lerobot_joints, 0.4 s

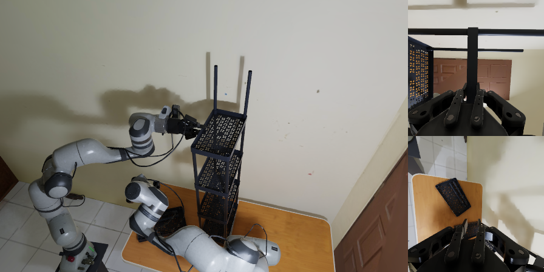R joints -2 -45 67 -119 11 114 -26, 189 17 426, 57 -2 -82, 82 -8 57, 32. L joints -44 2 -13 -86 -86 144 -5, 337 -201 771, -4 -100 0, 0 0 100, 28. Camera -585 -351 1545, 74 12 -66, 15 -99 -1
{"right_j1.pos": -2.2, "right_j2.pos": -45.5, "right_j3.pos": 67.0, "right_j4.pos": -119.1, "right_j5.pos": 11.3, "right_j6.pos": 114.1, "right_j7.pos": -25.9, "right_grip.pos": 36, "left_j1.pos": -43.9, "left_j2.pos": 2.4, "left_j3.pos": -13.0, "left_j4.pos": -86.0, "left_j5.pos": -86.2, "left_j6.pos": 144.1, "left_j7.pos": -4.7, "left_grip.pos": 32}

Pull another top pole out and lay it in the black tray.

{"right_j1.pos": 3.8, "right_j2.pos": -50.4, "right_j3.pos": 55.8, "right_j4.pos": -114.4, "right_j5.pos": 12.5, "right_j6.pos": 107.8, "right_j7.pos": -23.3, "right_grip.pos": 36, "left_j1.pos": -43.9, "left_j2.pos": 2.4, "left_j3.pos": -13.0, "left_j4.pos": -86.0, "left_j5.pos": -86.2, "left_j6.pos": 144.1, "left_j7.pos": -4.7, "left_grip.pos": 0}
